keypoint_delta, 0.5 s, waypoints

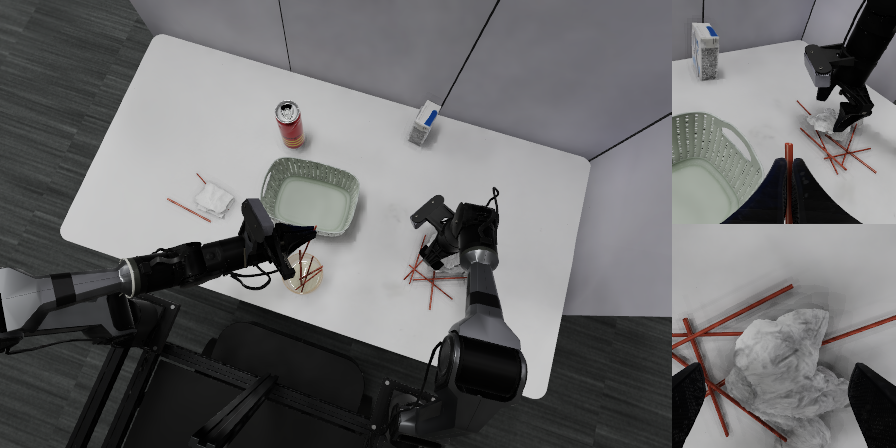R 233 879 145, -1 100 -2, 75 2 67, 81. L -54 729 143, 86 40 32, 45 -28 -85, 2. Camera 945, 0 98 22, 100 0 0

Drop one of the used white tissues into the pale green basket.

R500500500504500503497500497 L507501493505484501511481494
